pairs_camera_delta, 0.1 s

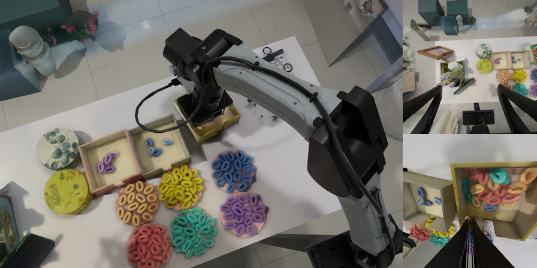R -2 -31 737, -13 43 89, 83 -45 33, 7. L -375 130 422, -16 -18 97, 95 -30 10, 98. Camera 759, 0 -29 -96

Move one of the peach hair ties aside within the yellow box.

R: position x=+5 y=+12 z=+22 rotation rx=-1.7 ry=+0.4 rz=-1.3 grip=+13 | L: position x=+0 y=+0 z=+0 rotation rx=+0.1 ry=+0.1 rz=+0.0 grip=+1
